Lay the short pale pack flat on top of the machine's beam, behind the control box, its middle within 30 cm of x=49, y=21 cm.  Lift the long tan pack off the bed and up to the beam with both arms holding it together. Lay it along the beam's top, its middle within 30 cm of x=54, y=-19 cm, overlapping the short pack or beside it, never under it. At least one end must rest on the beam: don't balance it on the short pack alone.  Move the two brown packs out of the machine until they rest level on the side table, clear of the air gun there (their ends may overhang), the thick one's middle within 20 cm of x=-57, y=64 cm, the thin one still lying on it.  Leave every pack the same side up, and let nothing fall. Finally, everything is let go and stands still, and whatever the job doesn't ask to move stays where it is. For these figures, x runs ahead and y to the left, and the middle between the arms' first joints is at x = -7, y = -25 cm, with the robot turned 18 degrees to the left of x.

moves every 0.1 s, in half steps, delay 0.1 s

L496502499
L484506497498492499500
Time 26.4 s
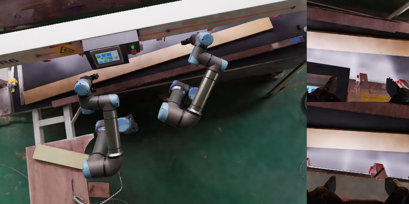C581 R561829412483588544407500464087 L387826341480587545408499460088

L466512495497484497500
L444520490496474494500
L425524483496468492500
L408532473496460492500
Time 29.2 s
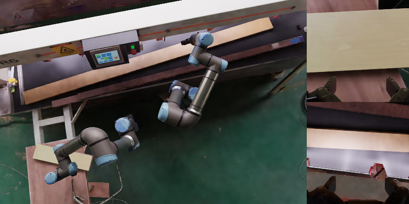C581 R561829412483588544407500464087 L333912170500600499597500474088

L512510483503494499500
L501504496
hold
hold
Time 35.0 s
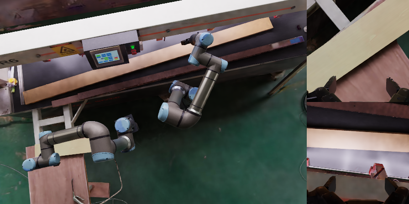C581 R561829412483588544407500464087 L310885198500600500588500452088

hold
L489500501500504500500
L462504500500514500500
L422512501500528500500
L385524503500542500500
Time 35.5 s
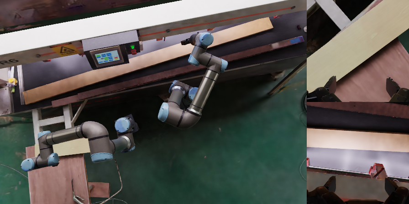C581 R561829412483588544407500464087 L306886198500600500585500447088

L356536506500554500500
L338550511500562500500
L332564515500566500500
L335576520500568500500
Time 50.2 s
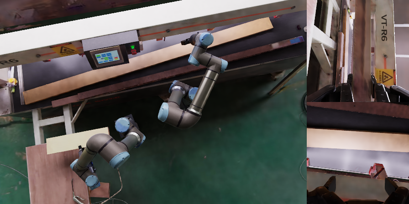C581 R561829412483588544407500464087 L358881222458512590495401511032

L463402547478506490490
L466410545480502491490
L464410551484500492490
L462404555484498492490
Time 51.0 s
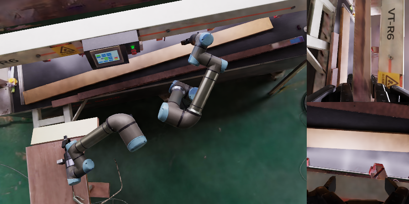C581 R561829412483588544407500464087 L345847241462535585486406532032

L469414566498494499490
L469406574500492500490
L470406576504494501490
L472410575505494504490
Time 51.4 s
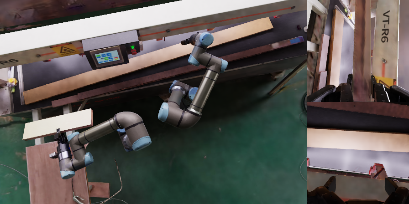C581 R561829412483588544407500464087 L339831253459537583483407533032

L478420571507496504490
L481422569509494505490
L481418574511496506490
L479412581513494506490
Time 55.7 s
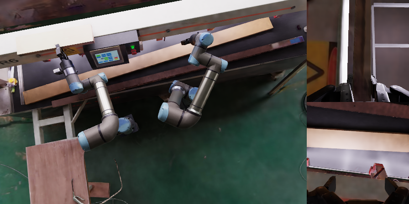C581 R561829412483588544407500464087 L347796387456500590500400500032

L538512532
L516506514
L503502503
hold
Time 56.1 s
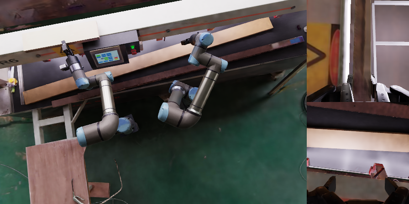C581 R561829412483588544407500464087 L354798392455500590500400500032

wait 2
L500508500
L500516500
L500522500
L500522500
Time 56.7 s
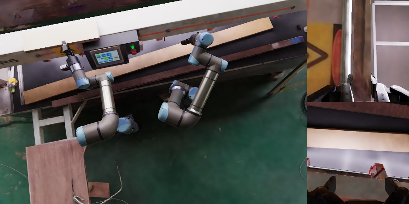C581 R561829412483588544407500464087 L353799392455500590500400500032

L500514500500498500524
L500508500500498500524
L502502501500498500524
L502502501500500500517
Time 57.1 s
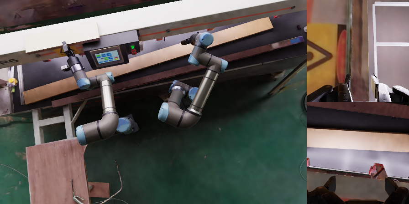C581 R561829412483588544407500464087 L353801392455500589500400500045

L502504501498500499505
L500504500
L500506500
hold
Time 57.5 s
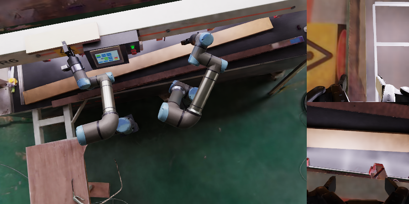C581 R561829412483588544407500464087 L354801392455500589500400500056

hold
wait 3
L506500489500500500519
L511500479500500500519
L511500480500500500518
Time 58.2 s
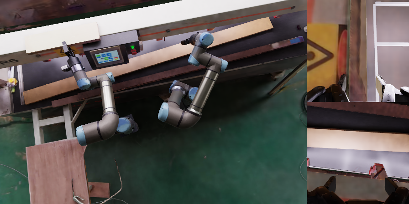C581 R561829412483588544407500464087 L354802391455500589500400500062

L513486473500500500519
L519472464500500500513
L535448434486500491513
L542438419472500484500
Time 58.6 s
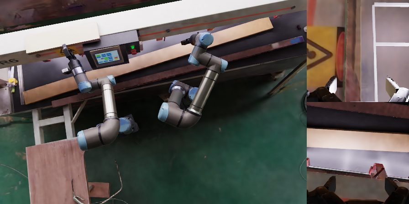C581 R561829412483588544407500464087 L357799385455501589500400501087

L548424407462500481500
L546424408460500480500
L548424409460500480500
L547422406461500478500
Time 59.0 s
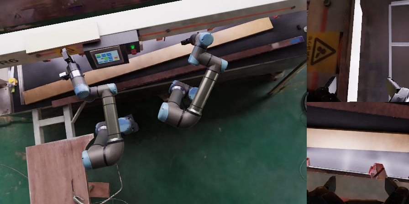C581 R561829412483588544407500464087 L365786369456527586488404524088

L531452441477500488500
L513478475489500494500
hold
hold
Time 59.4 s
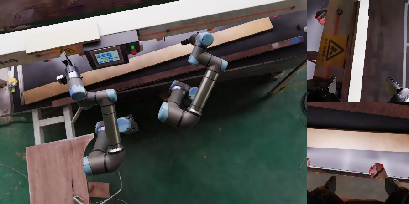C581 R561829412483588544407500464087 L370778360459542581481409537088

hold
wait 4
L492512506497500501500
L469546517486498504500
L434598533468496506500
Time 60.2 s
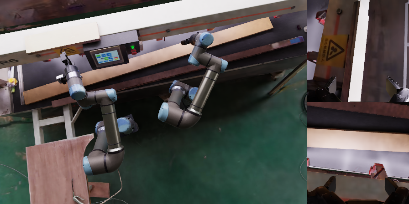C581 R561829412483588544407500464087 L369779360458543580481410539088

L396654539449496508500
L361704529435496504500
L334746503429498499500
L388670494453498497500
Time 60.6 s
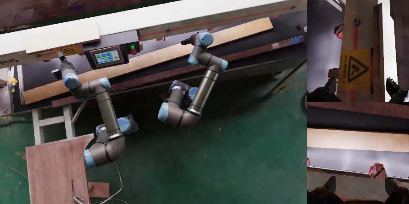C581 R561829412483588544407500464087 L350808366455564562483426565088

L383690467451500490500
L371726433445502481500
L384700438453502482500
L400700414457504477500
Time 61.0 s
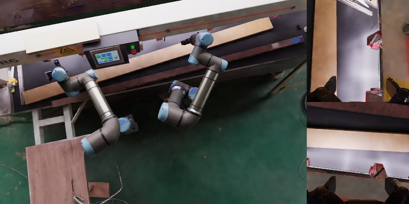C581 R561829412483588544407500464087 L326847358461585536479454586088

L409720383458504469500
L416694391463502473500
L443674388472502471500
L457674378475502468500
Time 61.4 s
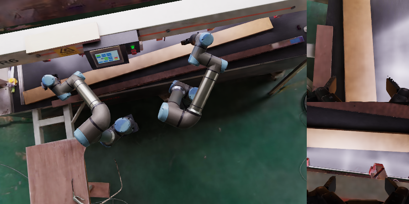C581 R561829412483588544407500464087 L311881341476596515475479594088

L456716342472504459500
L482660373482502466500
L495598420488502479500
L500542464495500490500
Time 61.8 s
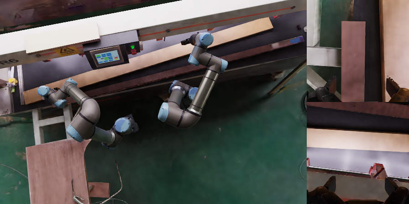C581 R561829412483588544407500464087 L305913317497600501474498597088

L501512492
hold
hold
hold
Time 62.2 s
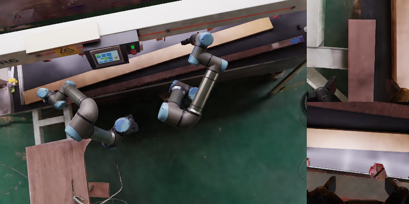C581 R561829412483588544407500464087 L305916315500600500474500597088

hold
R512506508
R546524532497500497500
R598550565496502494500
R656582589492502491500
R710610592491502490500
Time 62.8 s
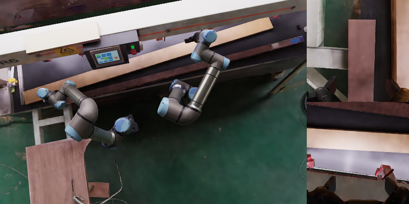C581 R572834419485589542407502464087 L305916315500600500474500597088

R750638578486500491500
R672598541491500495500
R686612519491500497500
R716636493492500497500
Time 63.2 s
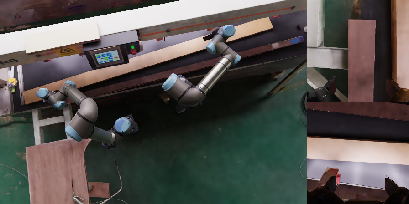C581 R607853431490593537407504465087 L305916315500600500474500597088

R691624491492502497500
R680628462492500499500
R685644434494500500500
R667628438493500502500
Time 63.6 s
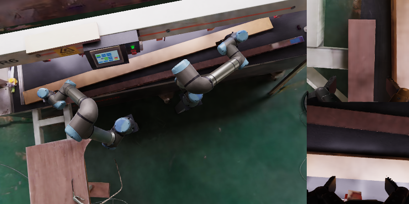C581 R643877428491594532407503465087 L305916315500600500474500597088

R636620423
R625620411497498503500
R649654379
R600616403
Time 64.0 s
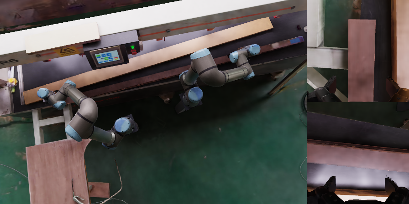C581 R671901412490595530407501464087 L305916315500600500474500597088

R557574437
R524532472
R504510493
R501502498
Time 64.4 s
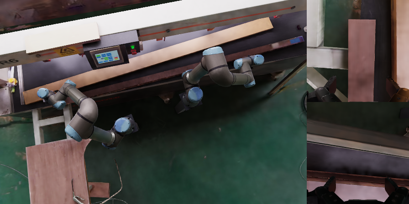C581 R682914402489595529407501464087 L305916315500600500474500597088

hold
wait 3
R498512499499500502460 L500512500
R498522499499500502460 L500524500
R498520499500500500460 L500522500
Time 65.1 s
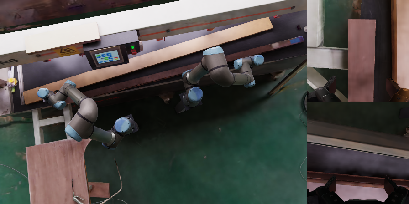C581 R682915401489595529407500464077 L305917315500600500474500597088

R497522501500500500460 L500522500
R497524503500500500463 L499524502
R497522503500500500470 L502522501
R497522503500500500487 L502522501
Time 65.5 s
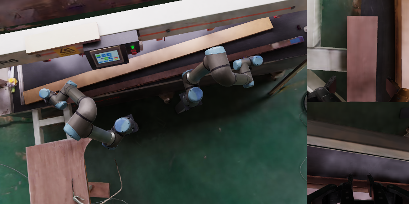C581 R682919402489595529407500464021 L305922315500600500474500597088

R497522503 L500522500
R497522503 L499522502
R496520505 L499520502
R497518508 L500520500
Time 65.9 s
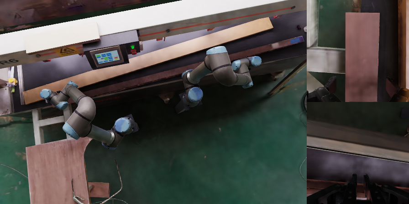C581 R681922402489595529407500464014 L305925315500600500474500597088

R497520509 L500522500
R497512508 L500514500
R496508505 L500508500500500500460
L500502500500500500460
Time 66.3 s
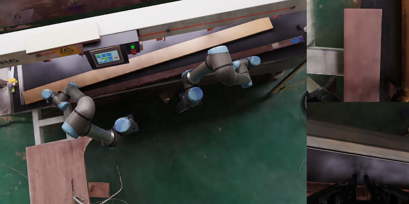C581 R681925403489595529407500464014 L305929315500600500474500597088

L500500500500500500460
L500500500500500500460
L500500500500500500460
L500500500500500500460
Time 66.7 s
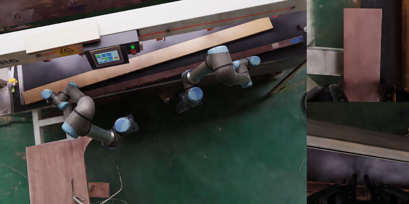C581 R681925403489595529407500464014 L305929315500600500474500597058

L500500500500500500460
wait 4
L500494500
L500488500
L500484500
L497482501
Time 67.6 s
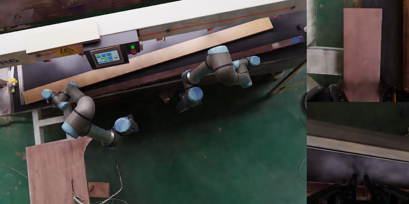C581 R681925403489595529407500464014 L305929315501600500474501597058

L497482503
L497482503
L497482503
L497482503
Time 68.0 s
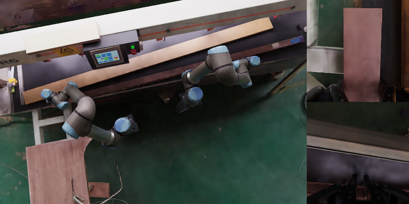C581 R681925403489595529407500464014 L305927314501600499474501597059

L497484503
L497484503
L497486503
L497486503
